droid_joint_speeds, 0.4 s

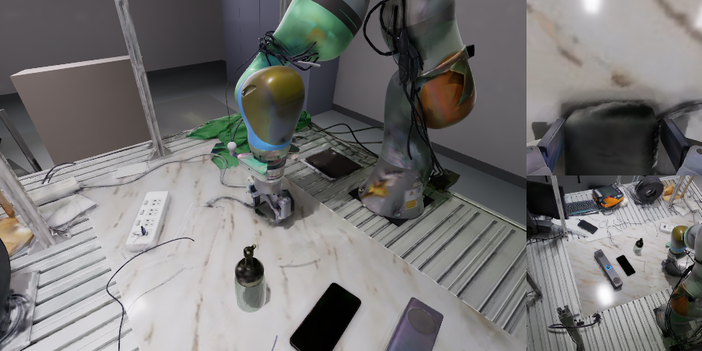R joints -23 29 5 -118 -14 36 -14, 375 -161 11, -5 -9 -99, 16 -98 8, 87. Camera 731 317 574, -47 -66 -58, -81 58 0

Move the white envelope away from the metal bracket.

[-0.01, -0.04, 0.01, 0.00, 0.02, 0.04, -0.02, 0.00]
